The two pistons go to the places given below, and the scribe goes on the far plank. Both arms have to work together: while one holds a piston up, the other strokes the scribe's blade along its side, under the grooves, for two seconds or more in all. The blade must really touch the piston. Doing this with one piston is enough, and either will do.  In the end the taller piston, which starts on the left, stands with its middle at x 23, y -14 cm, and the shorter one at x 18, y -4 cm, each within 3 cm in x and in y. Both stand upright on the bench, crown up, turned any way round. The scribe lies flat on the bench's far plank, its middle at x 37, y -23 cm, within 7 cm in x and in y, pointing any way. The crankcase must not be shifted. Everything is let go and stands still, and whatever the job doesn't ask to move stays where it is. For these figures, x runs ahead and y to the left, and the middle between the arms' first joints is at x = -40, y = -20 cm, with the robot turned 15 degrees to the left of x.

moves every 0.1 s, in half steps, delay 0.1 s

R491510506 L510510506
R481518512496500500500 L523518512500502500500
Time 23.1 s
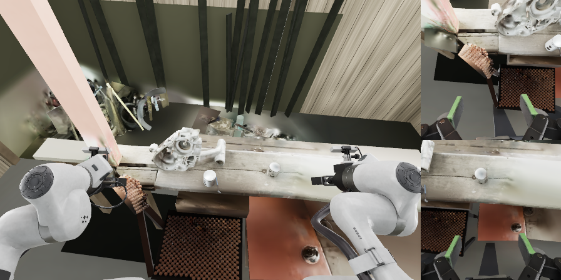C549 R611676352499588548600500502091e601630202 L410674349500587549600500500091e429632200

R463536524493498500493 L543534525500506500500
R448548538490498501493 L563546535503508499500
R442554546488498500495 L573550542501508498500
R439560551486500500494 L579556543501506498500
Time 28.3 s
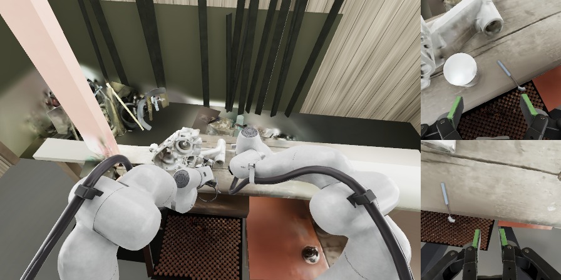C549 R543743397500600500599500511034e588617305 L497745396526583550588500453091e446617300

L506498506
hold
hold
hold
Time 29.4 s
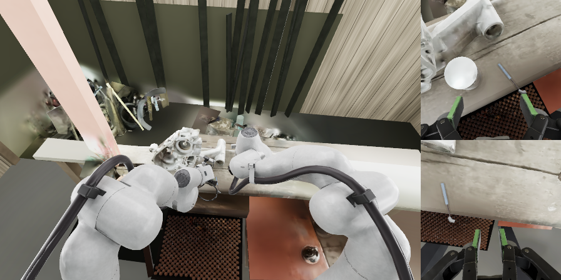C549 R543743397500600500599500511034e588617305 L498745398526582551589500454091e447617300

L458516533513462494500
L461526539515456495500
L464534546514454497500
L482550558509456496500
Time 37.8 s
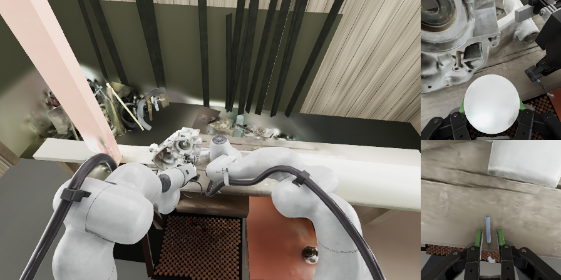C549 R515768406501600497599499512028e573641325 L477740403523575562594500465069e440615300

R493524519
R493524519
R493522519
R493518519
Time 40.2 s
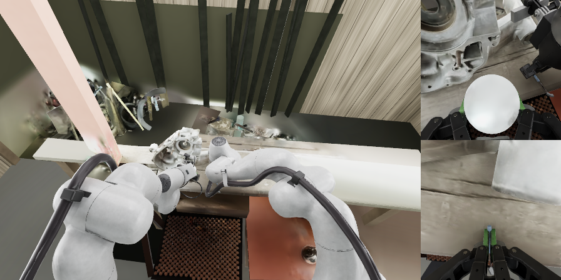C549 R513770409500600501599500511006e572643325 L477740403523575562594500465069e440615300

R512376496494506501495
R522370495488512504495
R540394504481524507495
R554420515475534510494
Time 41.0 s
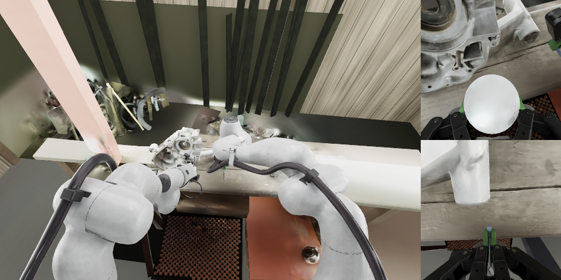C549 R525750416496599489599502487006e578639325 L477740403523575562594500465069e440615300

R551480542470548514494 L514496500500502500490
R549478546470548514494 L531492500500504500490
R541476543471544515494 L560484503500508500490
R534474540474540514494 L582476505500512500490
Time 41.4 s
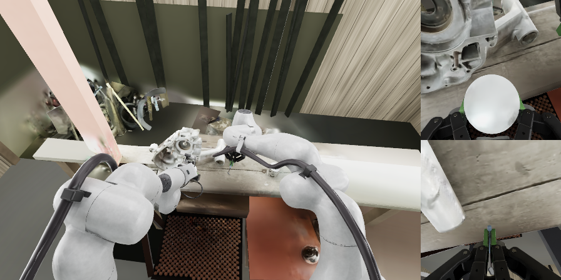C549 R536750422488597478593503463006e583645331 L479740402523576561593500464069e441615299

R527472536477536514494 L593472507500514500490
R522472533478534512494 L597472507500514500490
R520470532481530512494 L597476507500514500490
R521470530481530512494 L597480507500514500490
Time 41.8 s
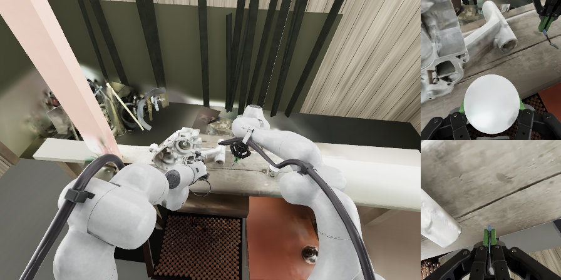C549 R543750428480594471584501446006e587654336 L492736403528576559590500457069e443615298

R513472525485522512494 L574488507500510500490
R507472519488516511494 L576496508500510500490
R502472515491514511494 L581504511500510500490
R500470512492512509494 L594508512500510500490
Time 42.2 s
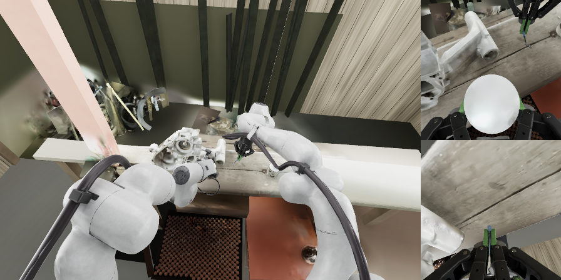C549 R547750431475591468578499437006e589661339 L504732403532576557587500451069e445615297

R497468508494510510494 L580512513500508500490
R495468504495506508494 L586518514500508500490
R494468501496504510494 L586520517500506500490
R493468500496502510494 L596520521500506500490
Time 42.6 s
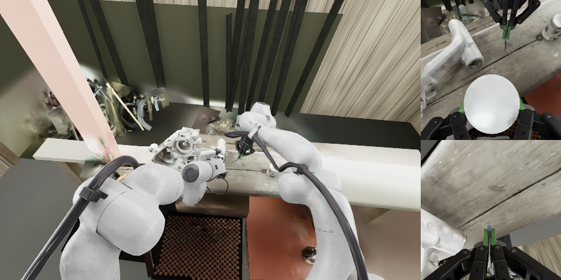C549 R548750432473591467575498434006e590664340 L516731403535576555584500446069e449617298

R492468497496502510494 L580520520
R492468497497502508494 L577520521502504501490
R497472498498502506494 L568522520
R498480496 L563522521
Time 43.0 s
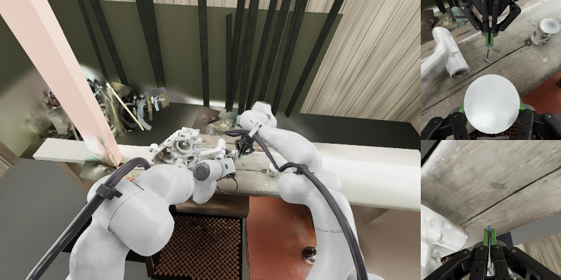C549 R547748433471590467574499433006e590664340 L527732403537576554583499444069e454620299

R499486494 L559522519
R499490494e501496498 L550520518
R499494494e500498500 L541520517
R500496496 L533518516
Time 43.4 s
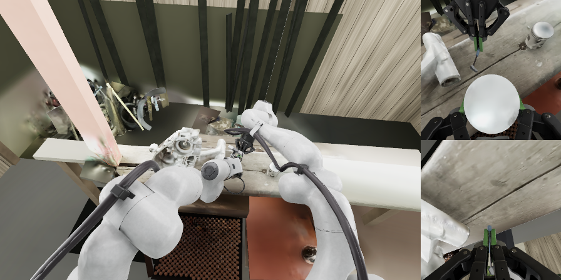C549 R547747433470589467574500433006e590664340 L535732404538576553582500443069e459622299

R500498496 L528518515
R500500496 L526518514500498500490
R502502494 L527518513
R500502496 L527518513
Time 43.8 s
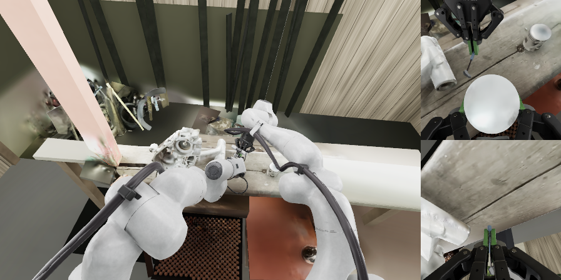C549 R547746433470589467574500433006e590663340 L539733405538576553581500442069e462623299

Re500502500 L524518511
L517518511
L512518510
L508518510
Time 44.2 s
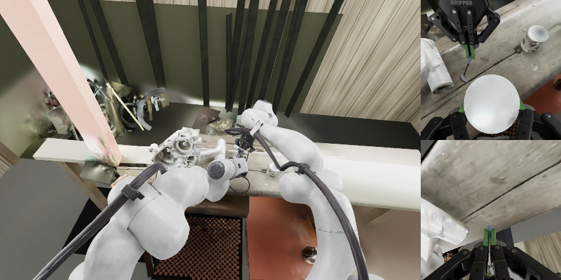C549 R547746432469589466574500433006e590663340 L541733405538576553581500441069e463624299

R502502504 L508516510
R502502504 L506516509
R502502504 L507514507
R501502503 L507510504
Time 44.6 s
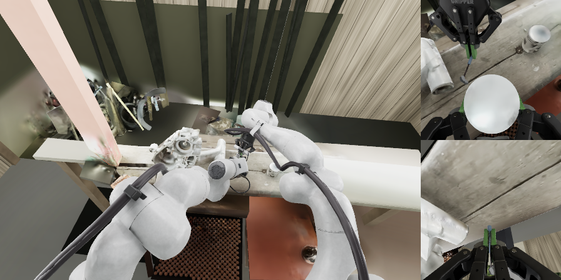C549 R547746432469589466574500433006e590663340 L541734405537576553582501442069e464625300

L504506505
Re499508502
Re498510503
Re498510503 L497496501
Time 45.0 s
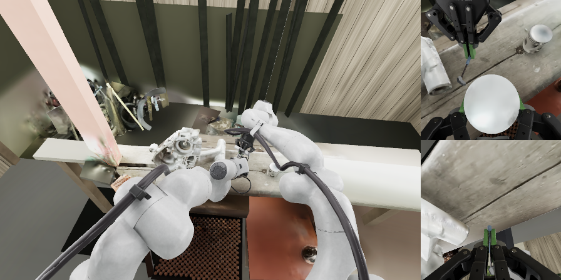C549 R547746432470589466574500433006e590662340 L542735406537576553582500443069e465626300

Re498510503 L498496499
Re498510503 L499496497
Re498510503 L499496497
Re498510503 L499496497
Re498510503 L499496497
Re498510503 L499496497
Re498510503 L499496497
R505502496e503494499 L499496497
R511502490500502500494e506478494 L499498497
R518502479500508500494 L498498496
R525500468497510501494 L498498496
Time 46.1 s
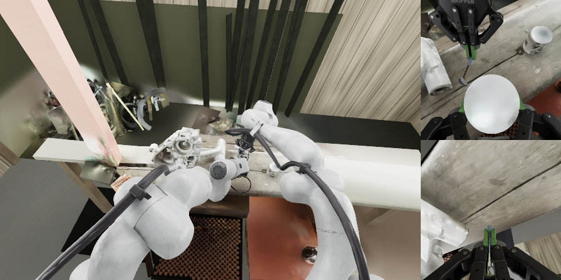C549 R548747432470589467574500432006e591661339 L542735406537576554582500443069e465626300

R525496461497512501494 L498500496
R519492460496514502494 L498500496
R515490462498516503494 L498500496
R511492464498516503494 L498500496
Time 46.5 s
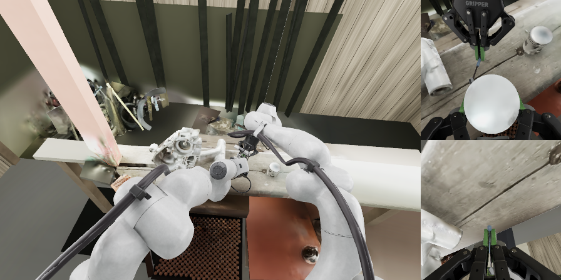C549 R552747429469590468571499429006e593653337 L542735407537576554582500443069e465626300

R512492470499520502494 L498500496
R513494473497524501494 L497500498
R514494474496526502494 L494500501
R516494475496528502494 L496500502
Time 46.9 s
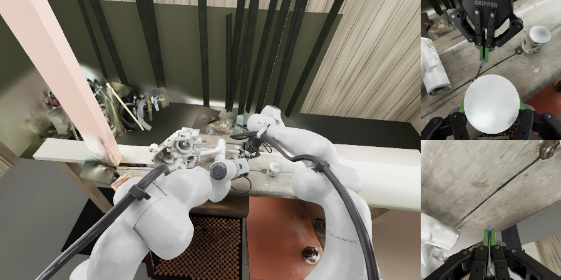C549 R554747426466590472564500424006e595646334 L542735406537576554582500443069e465626300

R516494475496528502494 L495500504
R518494476496528502494 L497498505
R516492475497528501495 L497498505
R515492476497526501494 L497498505
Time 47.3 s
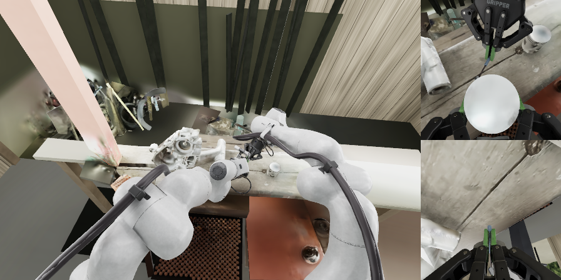C549 R556747424462590476554500416006e597641330 L542735405537576554582500443069e465626300

R514492474497526501495 L497500505
R514494474496526502495 L498500503
R514494471496528502495 L498500503
R514494471496528502495
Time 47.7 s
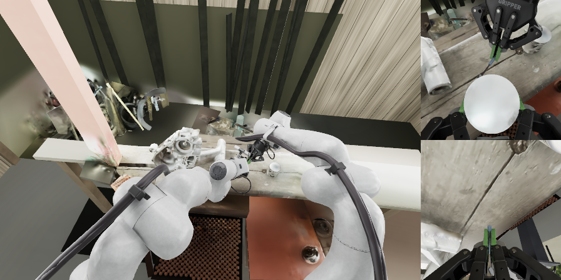C549 R559747422460590481544501410006e598636327 L542735406537576554582500443069e465626300

R514494471496526502495
R511494471496526502495
R508494469496526502495
R508494469496526502495
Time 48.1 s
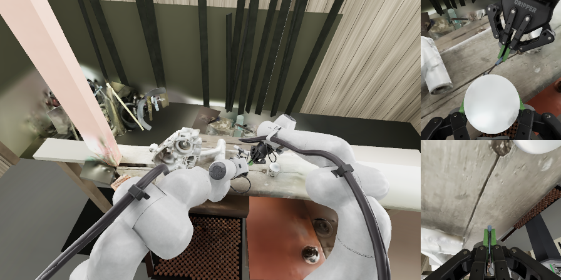C549 R561747420458590487532501405006e599632324 L541735406537576554582500443069e465626300

R506492468496526502495
R506492468496526502495
R506492468496526502495
R506492468498526503495
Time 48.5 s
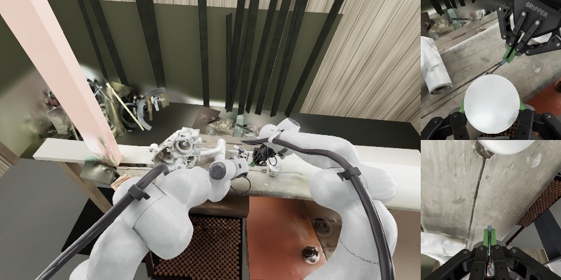C549 R563747417457590492520501402006e599628320 L542735406537576554582500443069e465626300

R504492467498526503495
R503492469498526503494
R499492471497528505495
R497492472497528505495
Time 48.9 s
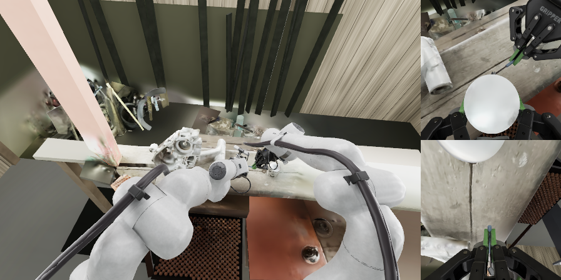C549 R565747414456590498507501400006e599624316 L542735406537576554582500443069e465626300

R497492472497526505495
R497490472496526502495
R494490472496526502495
R493490474498526503495
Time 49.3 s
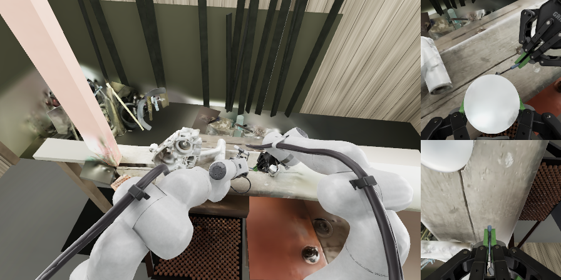C549 R567747410456590503495500400006e599621312 L542735406537576554582500443069e465626300

R489490476498528503495
R487490480500528504495
R486488481500528504495
R485488483500526504494
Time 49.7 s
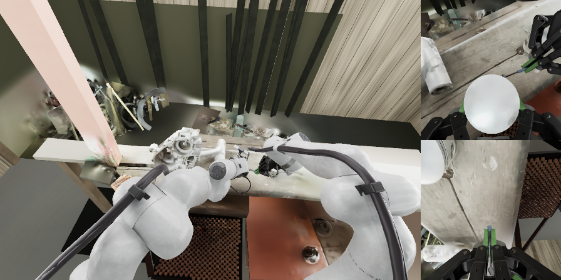C549 R568748406457590508483500401006e599618308 L542735406537576554582500443069e465626300

R483488489500520504495
R482488491500520504495
R480488490500522504495
R480488494500520504495
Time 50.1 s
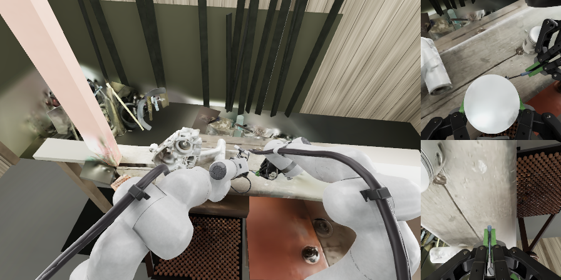C549 R569748403458590512474500403006e598616305 L542735406537576554582500443069e465626300

R481488497501516503495
R481488500500514504495
R481488504500512504494
R480488509500508504495
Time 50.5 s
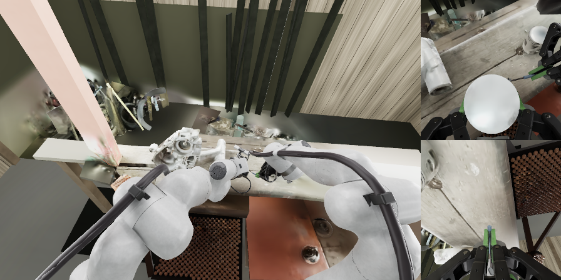C549 R569748401459590514468500405006e597615302 L542734406537576554582500443069e465626300

R481490512500506504495
R481490514500506504495
R480490516500506504495
R481490514501504506495
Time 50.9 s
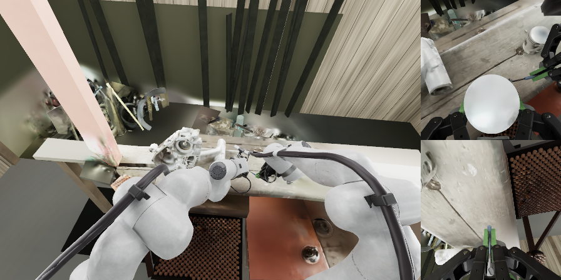C549 R568747400459590515466500406006e597614302 L542734406537576554582500443069e465626300

R484490514
R487492513 L503502495
R489494510 L505502496
R491498506 L506502494
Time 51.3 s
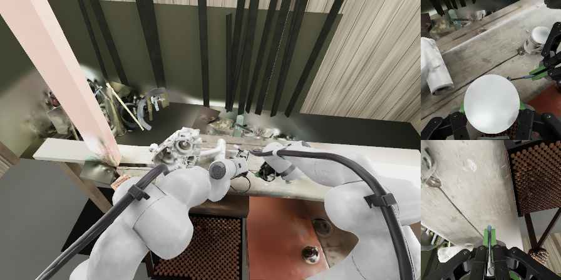C549 R567746402458589516464500407006e597614302 L541734407537576554582500443069e465626300

R492500502 L506502494
R493502500 L506502494
R493502500 L506502494
R493502500 L506502494
R493502500 L506502494
R493502500 L505502496
R493502500 L505502496
R494502501 L505502496
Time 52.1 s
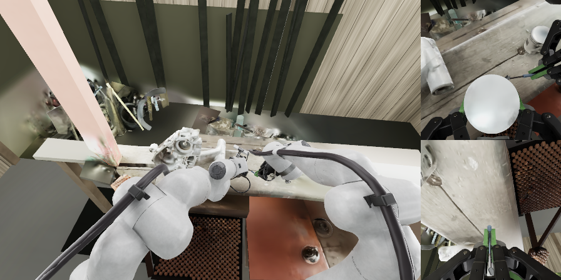C549 R567746402458589516464500407006e597614302 L541735407537576554582500443069e465626300

R494500501 L507500497
R494500501 L507500497
R494500501 L507500497
R494500501 L507500497
R494500501 L507500497
R494500501 L507500497
R494500501 L507500497
R494500501 L507500497
R494500501 L507500497
R505500503500500500494 L507500497
R516500505500504500495 L507500497
R530500517501500498495 L507500497
R541502529499496497495 L507500497
R542504553500480493494 L506500499
R543506575502466489494
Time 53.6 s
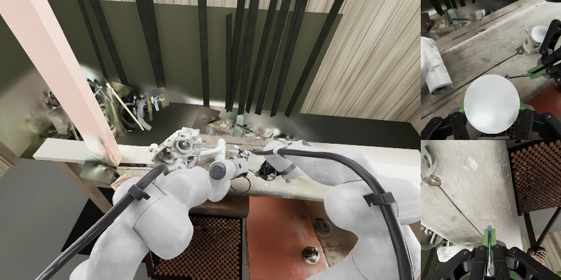C549 R567746402457589514466499406006e597615303 L541735406537576554582500443069e465626300

R541510592501458487495 L499512509
R538516605502454485495 L495524516
R541524600501452484495 L481546540500494500490
R547534589501452484494 L464560572502490501490
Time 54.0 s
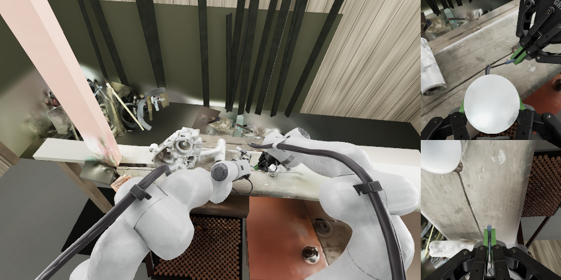C549 R567744412458590506487501401006e598620310 L545736404538576552581499442069e466627301

R550534570500464486494 L460554579503488499490
R551534568500464486494 L465562582504488498490
R551530568500460486495 L471568579505490496490
R550526560500466486494 L478558569507492497490
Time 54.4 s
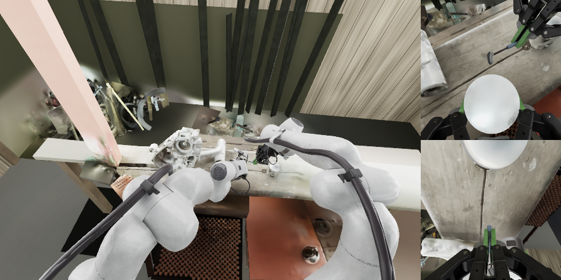C549 R568746422460592497508501400006e598628319 L542746409535578552583500444069e468633306

R553528567502464482495 L481560559507492497490
R552532571504458479495 L484560551507494497490
R553538574508454472495 L485548542507494497490
R552546575512454470495 L483538539506494494490
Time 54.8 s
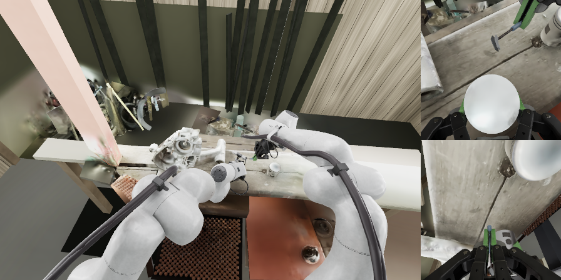C549 R569747430466593491528501404006e598635326 L542756413535578553583500445069e471640311

R548552573515454465495 L481524538506494494490
R549552572516454463495 L477514535506494494490
R550550570518454464495 L475508536505494496490
R550546570518454464495 L476504534505494496490
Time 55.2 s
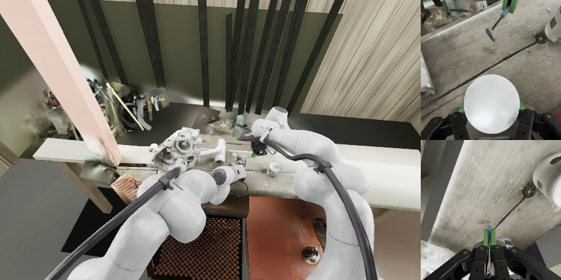C549 R569752438479597491550503413006e595644332 L542761414535577553583500445069e473644313

R553552569518458464495 L475502532505494496490
R554558572519462467495 L476502530505494496490
R553572567514472474494 L475502529504494498490
R550582563513482480494 L473504528504494498490
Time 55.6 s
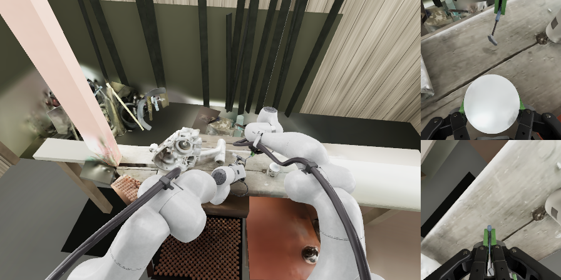C549 R570758445492600495567501426006e591652336 L543762414535577553583500445069e473645314

R550576551511490483494 L473504528504494498490
R549564543509494486494 L473504528504494498490
R547546534509496486494 L473504528504494498490
R545530531509496489495 L473504528504494498490
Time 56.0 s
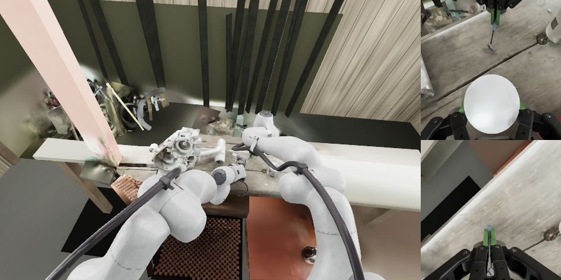C549 R571768448495600496570500429006e590661339 L543762415535577553583500445069e473645314

R545518526509498489494 L475504524504494498490
R544514523508498488494 L481504519
R544510521508498488494 L489504510
R544510521508498488494 L494504501
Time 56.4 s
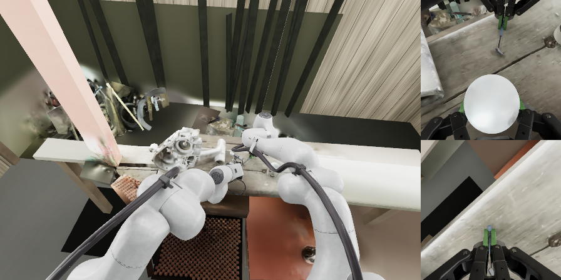C549 R571770449495600496571501429006e590663340 L540762418535575556585500447069e472646315

R545510519508498488494 L499504497
R545510519508498488494 L499504497
R545510519508498488494 L499504497
R537508516506498490494 L500504496
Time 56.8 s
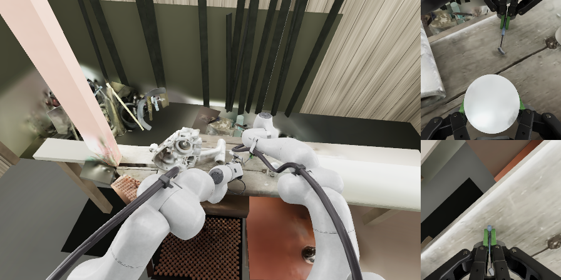C549 R572770450496600497571501430006e590663340 L539762418535575556585500447069e472646315

R524506511504498493519 L500504496499500502516
R510502506502500497519 L500504496499500502516
R503502502501500498518 L500504496499500502516
R500500500500500500508 L499502497499500502510
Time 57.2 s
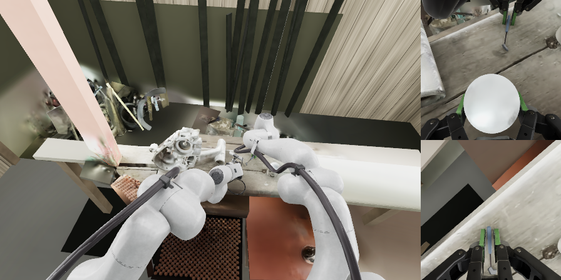C549 R576771452500600500571500430021e590664340 L539762418535575556585500447079e472647315

L501496498
L502490501
L502490501
L500490500
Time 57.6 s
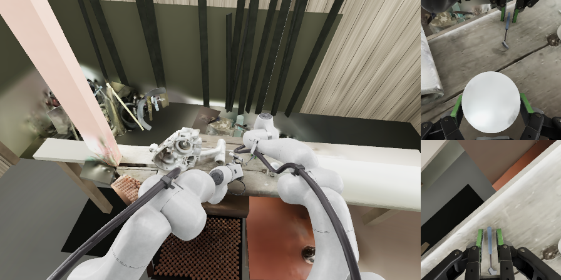C549 R576771452500600500571500430025e590664340 L539763418534576556585500447085e473647315

L500492500
L499494497
L498496496
L498496496
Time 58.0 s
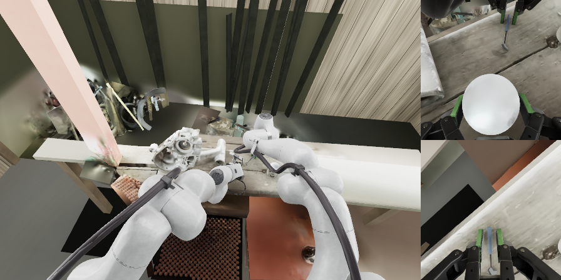C549 R576771452500600500571500430025e590664340 L540762418535575556585500447085e473647315

R498480499 L489486484
R498462499 L480476468
R499418497500500500506 L458454440
R500376493497500501506 L437432413
R508372477498494499513 L417430414
